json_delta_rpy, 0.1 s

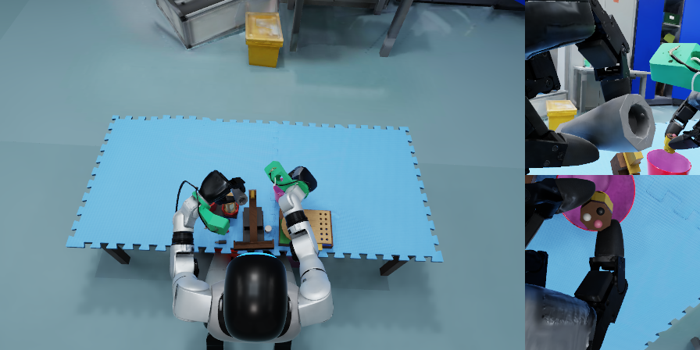R 444 -97 121, 23 43 -87, 90 -43 2, 21, tips 7 72 125, 3 103 118, -42 46 51. L 352 62 197, 23 -59 -77, -40 66 -63, 32, tips -6 -69 129, -7 -108 124, -46 -48 60. Camera -132 -2 1105, 52 -1 -85, 1 -100 2

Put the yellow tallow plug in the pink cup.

{"right": {"position": {"x": -0.1, "y": 0.7, "z": -5.3}, "rotation": {"roll": 0.1, "pitch": 0.1, "yaw": 0.0}, "grip": 0.00}, "left": {"grip": 0.00}}
